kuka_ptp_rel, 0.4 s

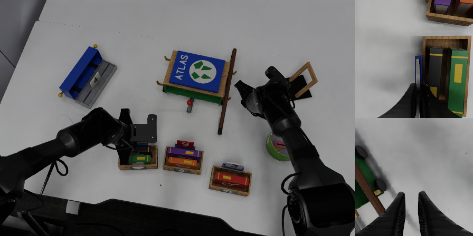R joints 19 114 -87 -8 47 60, 450 -172 119, 36 3 -93, -54 -80 -24, 11. L joints -32 93 -55 2 41 46, 286 134 102, 21 -13 -97, -96 -22 -18, 2. Camera 30 -37 944, 38 7 -92, 19 -98 0

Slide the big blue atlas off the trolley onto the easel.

R: PTP_REL {A1 4.48, A2 5.42, A3 -7.41, A4 -11.65, A5 -1.64, A6 -2.17}
R: GRIP(10.2)
L: GRIP(0.0)
